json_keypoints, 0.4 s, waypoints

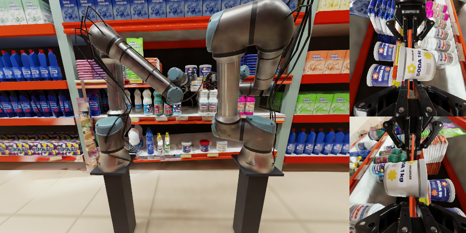R 468 -178 280, 77 61 -19, 20 6 98, 16. L 432 -63 281, 93 -34 -16, -19 -5 -98, 15. Camera -559 14 277, 97 4 -25, 4 -100 -2
{"right": {"points": [375.7, -251.2, 303.2, 464.1, -178.6, 262.7, 471.1, -176.5, 297.6]}, "left": {"points": [320.9, -23.0, 300.1, 429.0, -64.4, 263.8, 435.5, -62.6, 298.1]}}

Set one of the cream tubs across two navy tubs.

{"right": {"points": [374.2, -263.0, 420.7, 463.9, -192.0, 380.4, 470.5, -189.6, 414.8]}, "left": {"points": [314.0, -48.3, 417.1, 424.3, -83.8, 381.1, 430.8, -81.2, 415.9]}}
